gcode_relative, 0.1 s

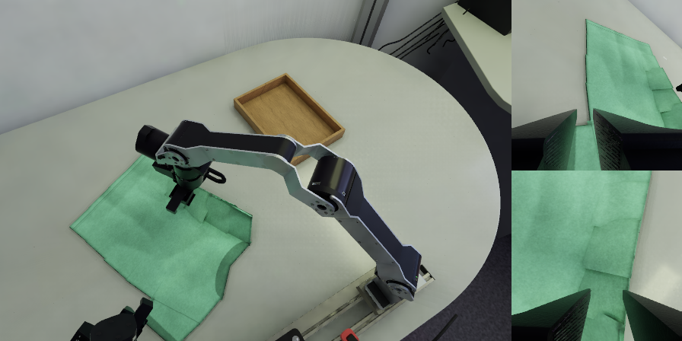R 408 -14 73, 18 7 -98, 58 -81 5, 33. L 218 211 89, 66 -3 -75, 36 -86 36, 17. Camera 50 14 733, 43 -25 -87, -50 -86 0

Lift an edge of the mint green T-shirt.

T1 G91 G1 X0.9 Y-0.4 Z-0.7 A0.2 B0.1 C-0.8 S38.8
T2 G91 G1 X0.3 Y-2.6 Z-5.4 A0.5 B0.8 C1.4 S15.9
